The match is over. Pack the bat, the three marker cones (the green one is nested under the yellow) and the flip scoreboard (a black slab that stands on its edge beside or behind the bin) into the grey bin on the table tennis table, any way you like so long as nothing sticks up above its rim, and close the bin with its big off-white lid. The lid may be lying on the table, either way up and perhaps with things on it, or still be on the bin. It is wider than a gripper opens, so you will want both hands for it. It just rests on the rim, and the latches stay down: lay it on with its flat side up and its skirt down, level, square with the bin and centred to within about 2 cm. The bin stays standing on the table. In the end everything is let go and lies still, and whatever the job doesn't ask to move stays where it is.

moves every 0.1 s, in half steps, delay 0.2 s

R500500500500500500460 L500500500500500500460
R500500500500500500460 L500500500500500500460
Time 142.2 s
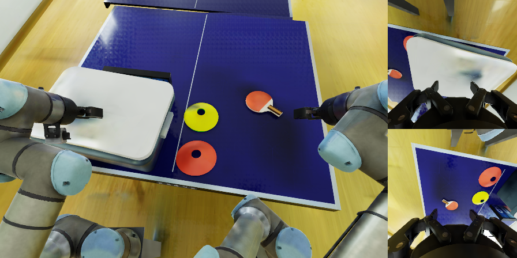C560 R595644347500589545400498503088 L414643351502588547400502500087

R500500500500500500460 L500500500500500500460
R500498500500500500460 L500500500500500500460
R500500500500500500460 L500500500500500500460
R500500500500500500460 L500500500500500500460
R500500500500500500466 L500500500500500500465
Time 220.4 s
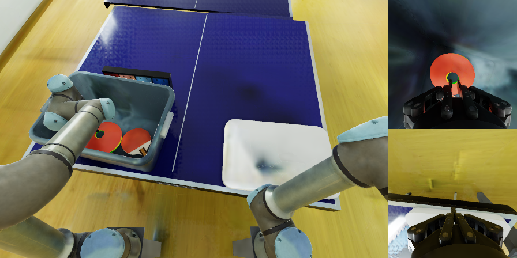C560 R675735343465592516487513402001 L384714381501600500495500600017

L500434490
L499482496
hold
hold
hold
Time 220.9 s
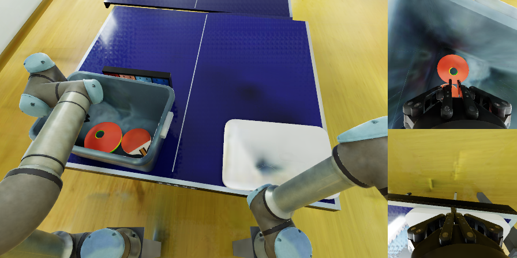C560 R675735343465592516487513402001 L384692380503600501490500599017

L502494508
L509484535500504500500
L523468571500506500500
L539454604500510500500
L552442626500510500500
L565440640500514502500
L576440643500514502500
L585446637500514502500
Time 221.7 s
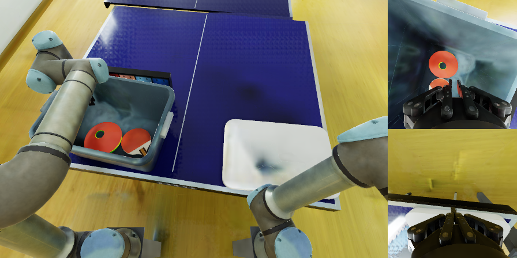C560 R675735343465592516487513402001 L392682402503600501496499600017

L586452627498512502500
L585462609498512502500
L576470588500512502500
L560480563500510500500
L539490539
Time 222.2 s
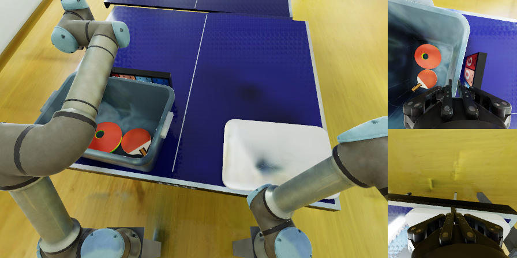C560 R675735343465592516487513402001 L411671430501600501506499600017

L518496517
L507502505
hold
hold
hold
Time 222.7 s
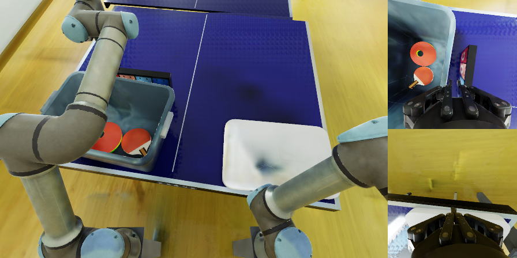C560 R675735343465592516487513402001 L416670434501600500509500600017

hold
L500500500500500500540
L500498500500500500540
L500498500500500500540
L500498500500500500539
L500502500500500500526
L500500500500500500514
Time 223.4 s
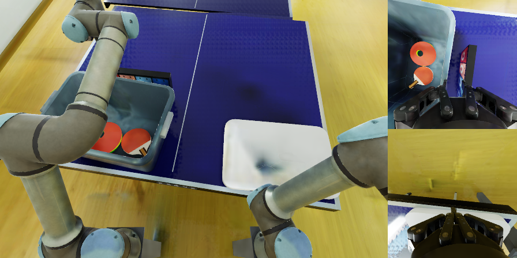C560 R675735343465592516487513402001 L416669435501600500509499600056

hold
hold
L526534537500506500500
L579604602498516502500
L605636627498520502500
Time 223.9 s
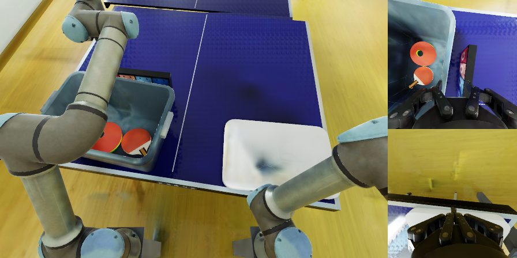C560 R675735343465592516487513402001 L417670435501600500509500600070

L571592583500512502500
L522530524
hold
hold
L498496500
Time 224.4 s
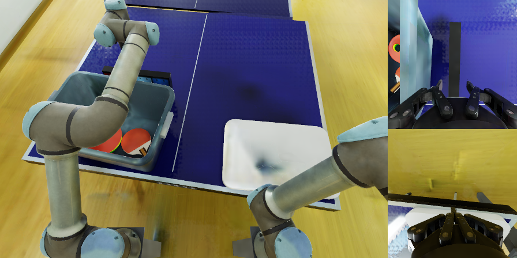C560 R675735343465592516487513402001 L430688451500600500518500598070

L498496500
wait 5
L498532502
L497592503
L496618501
L498582498
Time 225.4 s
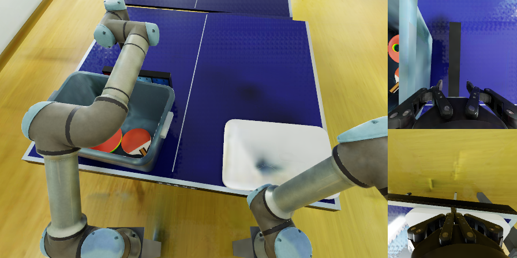C560 R675735343465592516487513402001 L429693452500600501518499598070

L500530498
L500508498
L500508498
L500506500
L500504500
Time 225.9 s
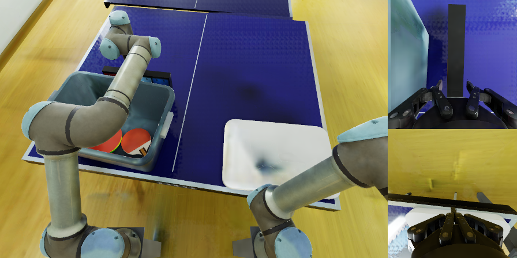C560 R675735343465592516487513402001 L429702452500600501518499598070

L500504500
hold
L500500500498502500460
L500500500498502500460
L500500500500500500460
